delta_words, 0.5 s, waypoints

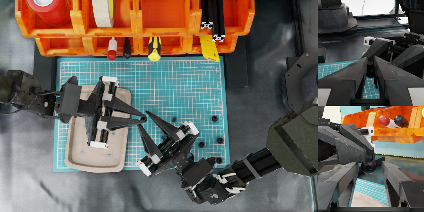R -6 675 92, -60 -29 74, 76 8 65, 26. L -21 656 97, 99 -2 -14, -14 0 -99, 5. Camera 800, 3 98 18, 100 -3 0

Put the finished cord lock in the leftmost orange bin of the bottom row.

R right 16 up 3 near 18 ccw 11 tipright 5 open 2 L left 33 up 18 away 5 tipnear 6 cw 2 tipleft 8 close 5
